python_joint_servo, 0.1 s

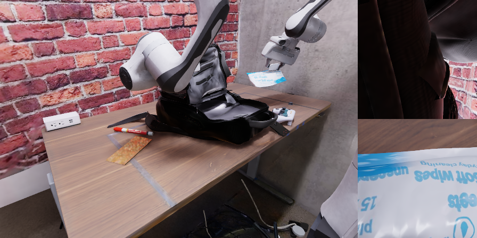R joints 83 -7 -95 -142 13 159 -133, 519 -347 233, 33 13 -94, 40 88 26, 58. L joints 0 31 20 -111 -92 78 -6, 606 216 271, 20 -98 0, 96 19 -20, 13. Camera 36 715 377, 71 -58 -40, -63 -77 0
right.servo_j([1.447, -0.116, -1.656, -2.481, 0.234, 2.784, -2.322])
right.gripper.move(0.058)
left.servo_j([-0.002, 0.544, 0.343, -1.934, -1.605, 1.367, -0.098])
left.gripper.move(0.013)

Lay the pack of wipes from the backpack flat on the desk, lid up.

right.servo_j([1.805, -0.341, -2.089, -2.436, -0.044, 2.859, -2.184])
right.gripper.move(0.052)
left.gripper.move(0.010)
